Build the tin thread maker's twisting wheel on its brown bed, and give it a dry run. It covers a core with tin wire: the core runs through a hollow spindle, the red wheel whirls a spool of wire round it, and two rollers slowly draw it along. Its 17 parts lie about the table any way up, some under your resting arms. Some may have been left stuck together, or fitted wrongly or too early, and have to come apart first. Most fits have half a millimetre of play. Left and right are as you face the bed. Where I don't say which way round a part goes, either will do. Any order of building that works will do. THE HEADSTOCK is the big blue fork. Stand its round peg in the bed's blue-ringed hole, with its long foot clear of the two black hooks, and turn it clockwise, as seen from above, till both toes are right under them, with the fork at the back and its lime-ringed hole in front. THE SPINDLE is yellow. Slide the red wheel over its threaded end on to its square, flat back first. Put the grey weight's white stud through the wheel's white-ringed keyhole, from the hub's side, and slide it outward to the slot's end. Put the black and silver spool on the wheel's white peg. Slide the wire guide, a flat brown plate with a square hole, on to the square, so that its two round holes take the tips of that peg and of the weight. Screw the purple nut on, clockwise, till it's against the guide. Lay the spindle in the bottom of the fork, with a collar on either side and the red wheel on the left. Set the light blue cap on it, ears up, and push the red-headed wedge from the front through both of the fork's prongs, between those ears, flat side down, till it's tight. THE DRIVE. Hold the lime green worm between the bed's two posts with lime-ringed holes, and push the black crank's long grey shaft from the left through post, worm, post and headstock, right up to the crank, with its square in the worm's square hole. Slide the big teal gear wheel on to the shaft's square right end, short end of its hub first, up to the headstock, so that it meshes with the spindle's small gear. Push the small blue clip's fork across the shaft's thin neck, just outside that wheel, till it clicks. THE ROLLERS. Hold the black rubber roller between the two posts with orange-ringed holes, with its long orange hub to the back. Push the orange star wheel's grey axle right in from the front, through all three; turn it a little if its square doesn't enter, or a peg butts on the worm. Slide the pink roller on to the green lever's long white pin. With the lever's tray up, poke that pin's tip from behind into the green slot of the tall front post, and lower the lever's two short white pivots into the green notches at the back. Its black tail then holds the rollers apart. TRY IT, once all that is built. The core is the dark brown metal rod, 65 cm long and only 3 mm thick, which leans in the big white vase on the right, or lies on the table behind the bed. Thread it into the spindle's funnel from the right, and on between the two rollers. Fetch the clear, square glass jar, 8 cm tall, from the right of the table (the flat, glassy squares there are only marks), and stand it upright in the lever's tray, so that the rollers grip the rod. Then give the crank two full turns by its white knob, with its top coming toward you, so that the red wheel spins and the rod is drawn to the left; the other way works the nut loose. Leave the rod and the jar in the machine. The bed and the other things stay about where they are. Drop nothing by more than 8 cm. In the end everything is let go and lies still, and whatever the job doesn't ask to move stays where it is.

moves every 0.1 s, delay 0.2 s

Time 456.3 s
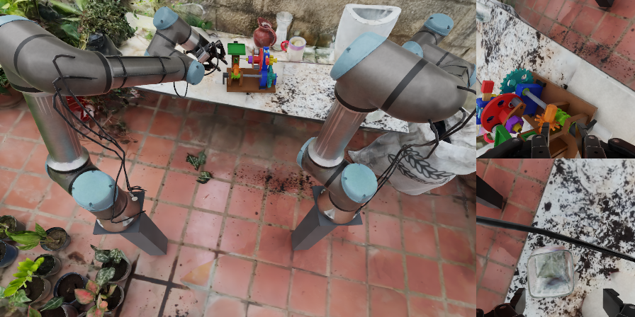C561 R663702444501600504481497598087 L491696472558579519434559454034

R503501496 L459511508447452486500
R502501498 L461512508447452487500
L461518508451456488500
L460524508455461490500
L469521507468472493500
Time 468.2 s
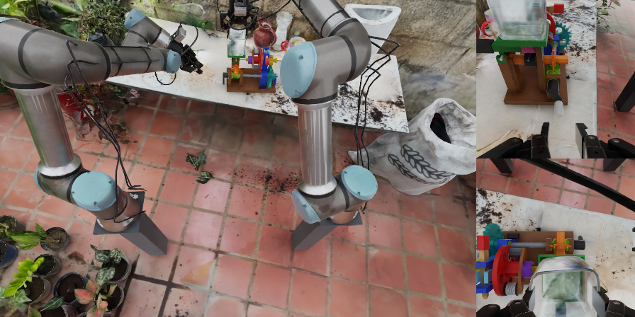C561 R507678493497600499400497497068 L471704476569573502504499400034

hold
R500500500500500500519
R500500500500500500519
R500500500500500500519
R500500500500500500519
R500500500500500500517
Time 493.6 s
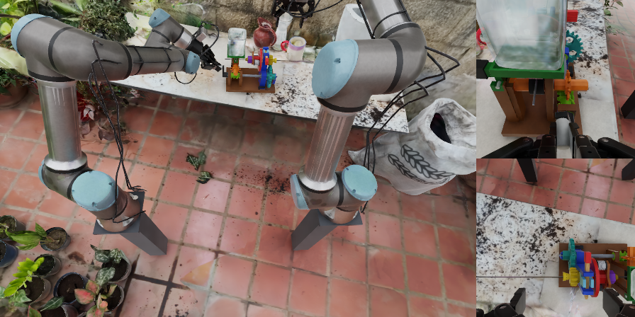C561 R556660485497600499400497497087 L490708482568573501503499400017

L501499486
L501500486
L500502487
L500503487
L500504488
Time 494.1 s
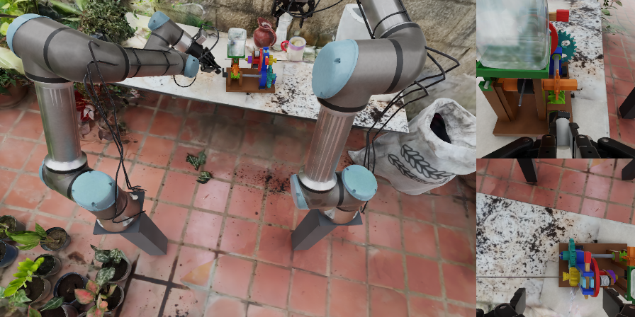C561 R556660485497600499400497497087 L490708478568573502503499400017

L500506488
L500507489
L500509489
L500510491
L500511492
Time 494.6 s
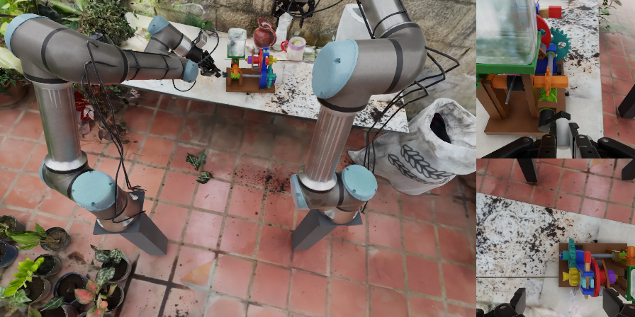C561 R556660485497600499400497497087 L490710474568573502503500400017

L500512493
L500514494
L500516495
L500517496
L499517499
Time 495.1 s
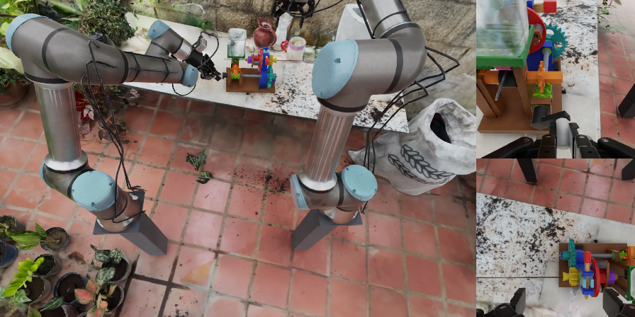C561 R556660485497600499400497497087 L490713472569573502503500400017

L499517500
L499517502
L499516503
L497515505
L496515506
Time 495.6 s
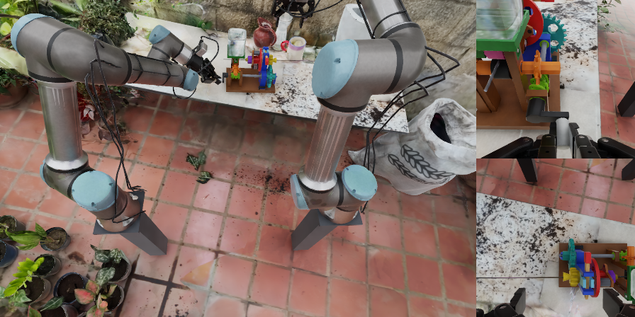C561 R556660485497600499400497497087 L490718472569573502503499400017

L496514507
L496513508
L496511507
L497509508
L497508508
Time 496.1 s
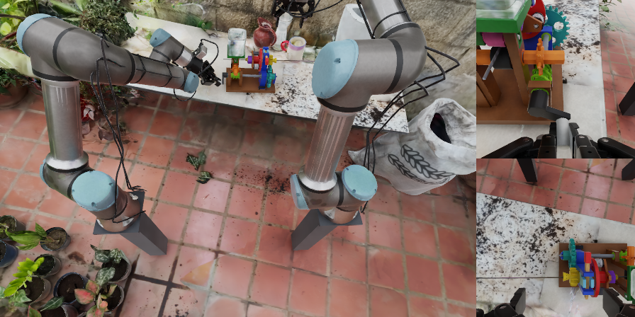C561 R556660485497600499400497497087 L489721473569573502503500400017

L497508508
L497507509
L497506509
L497505509
L497505508
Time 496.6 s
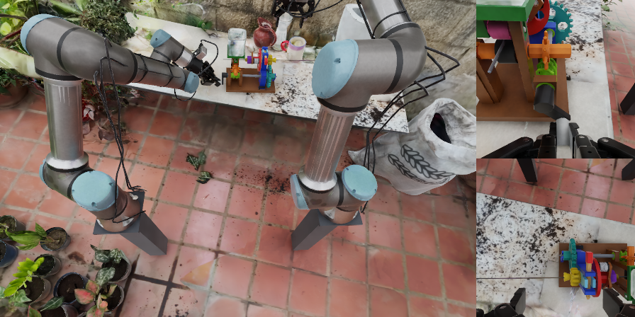C561 R556660485497600499400497497087 L489723475569573502503500400017

L497504508
L497503508
L497503508
L497502507
L498502507
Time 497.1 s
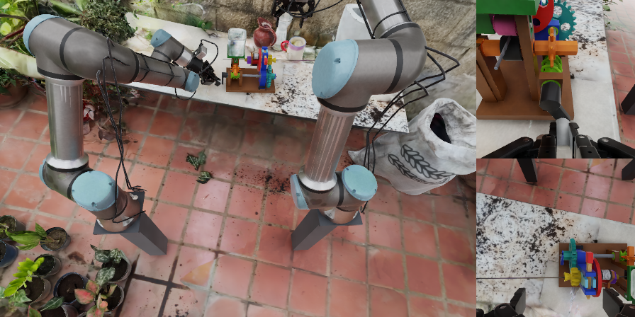C561 R556660485497600499400497497087 L489724477569573501503499400017

L498502507
L498502506
L498501506
L498501506
L498501506
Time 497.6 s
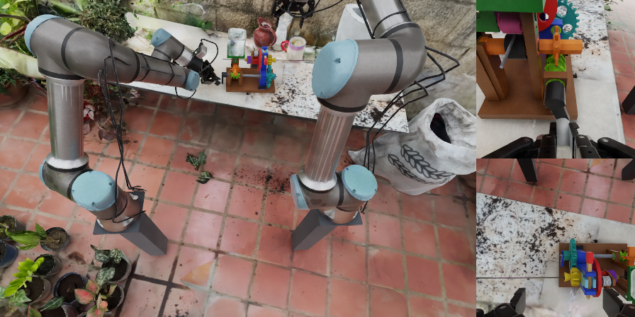C561 R556660485497600499400497497087 L489725478569573501503499400017

L498500506
L498500506
L498500506
L498500506
L498500505
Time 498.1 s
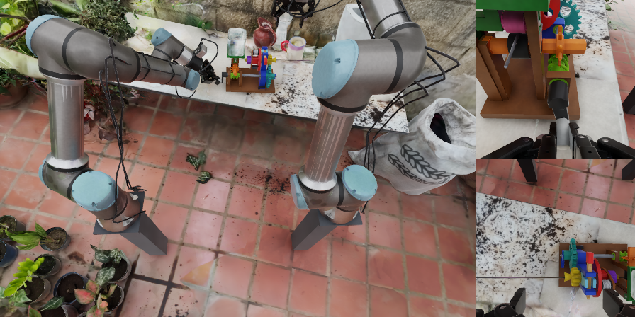C561 R556660485497600499400497497087 L488725479569573501503499400017

L498500504
L498500503
L498500503
L499500502
L499500502
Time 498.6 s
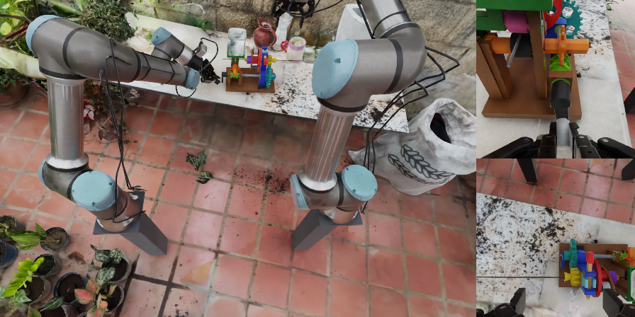C561 R556660485497600499400497497087 L488725480569573501503499400017

L499500502
L499500502
L499500502500500500517
L499500502500500500517
L499500501500500500517
L499500501500500500517
L500501499500500500509
hold
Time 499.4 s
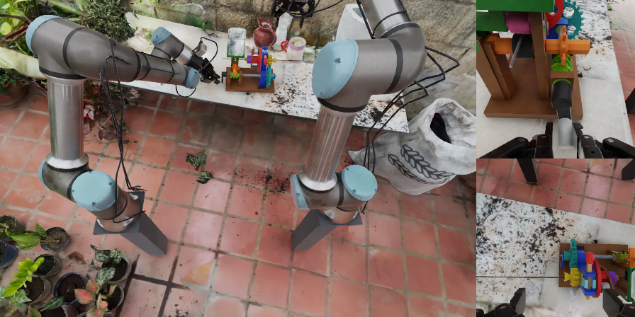C561 R556660485497600499400497497087 L488725481569573502503500400034

hold
hold
hold
hold
hold
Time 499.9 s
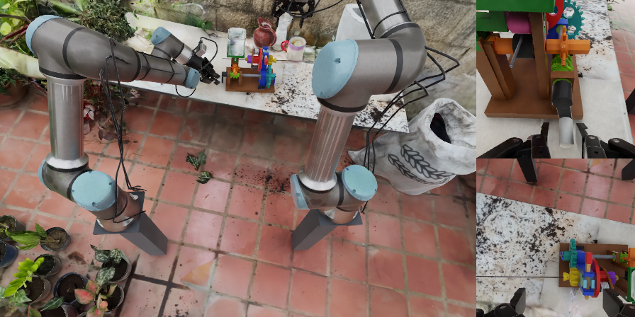C561 R556660485497600499400497497087 L488725481569573502503500400034

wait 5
L491491501
L482481501
L474472500
L469465500
L466463499
L465461499
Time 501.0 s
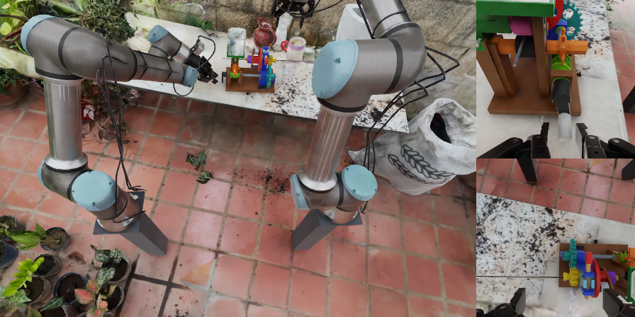C561 R556660485497600499400497497087 L484721481568573502503500400034

L464461499
L464460499
L473469499
L481478500
L490486501
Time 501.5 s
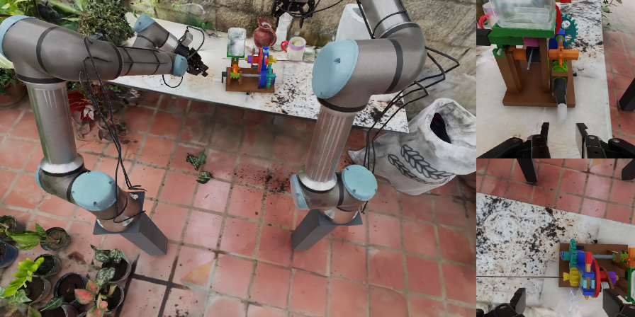C561 R556660485497600499400497497087 L473710480568573501503499400034

L495491501
L497494501
L499495501
L499496501
L500498500
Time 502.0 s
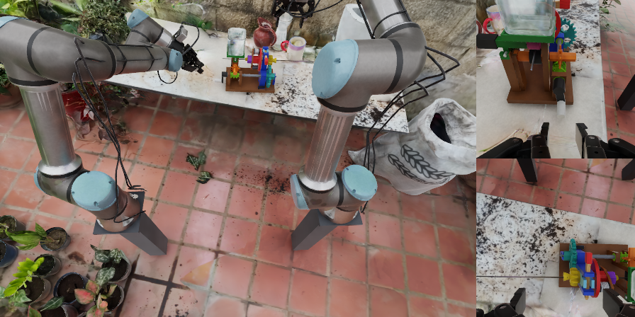C561 R556660485497600499400497497087 L471707480568573502503499400034

hold
hold
hold
hold
hold
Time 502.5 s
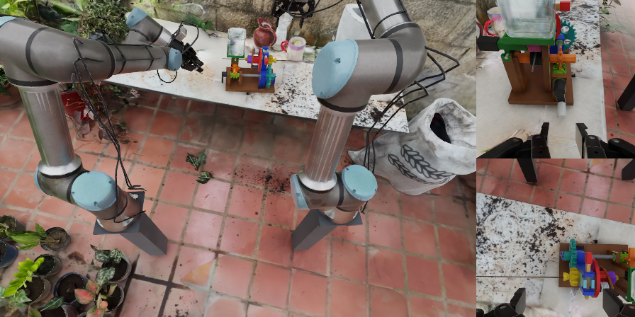C561 R556660485497600499400497497087 L471706480569573502503500400034

hold
hold
hold
hold
hold
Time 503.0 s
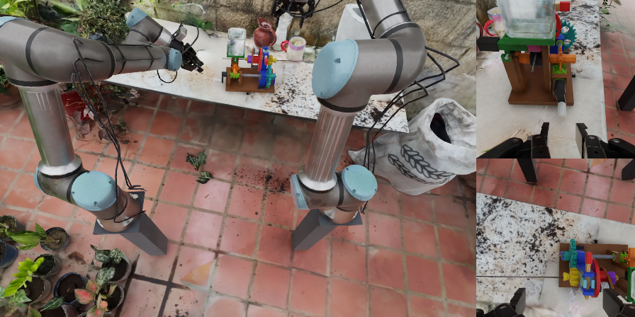C561 R556660485497600499400497497087 L471706480569573502503500400034

hold
hold
hold
hold
hold
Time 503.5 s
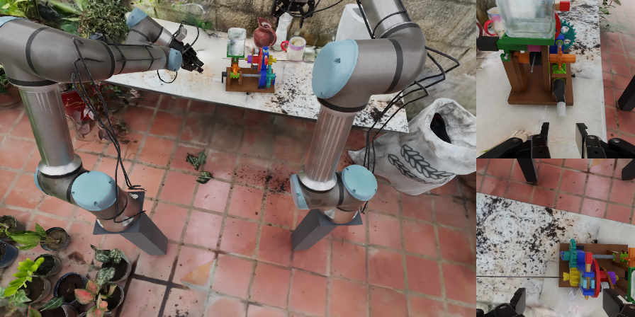C561 R556660485497600499400497497087 L471706480569573502503500400034

done
